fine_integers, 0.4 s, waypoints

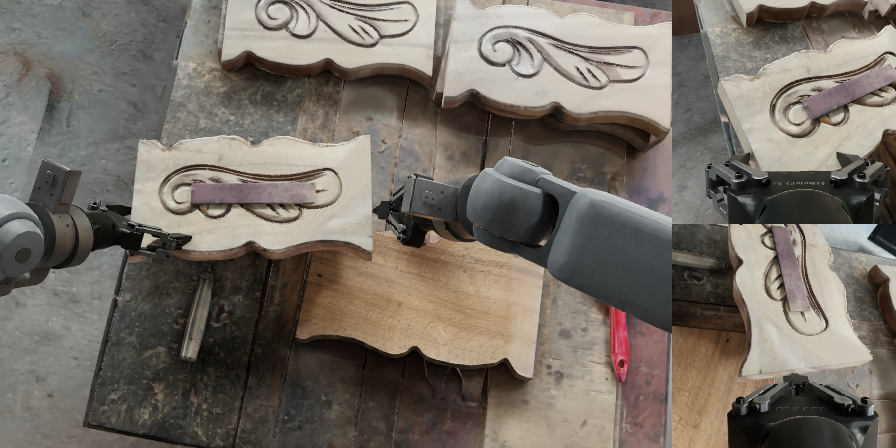R 465 -1 88, 20 50 -84, 97 0 23, 0. L 401 290 75, 41 -36 -84, -31 -92 25, 102. Camera 88 -11 1183, 30 5 -95, 17 -98 0
46525,-61,8764,-19465,-20593,-7657,0,40057,28981,7482,27125,-3587,6795,10180

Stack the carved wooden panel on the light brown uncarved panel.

43032,-3960,10158,-18672,-20932,-6803,0,38258,20585,8871,26301,-4437,6759,10180
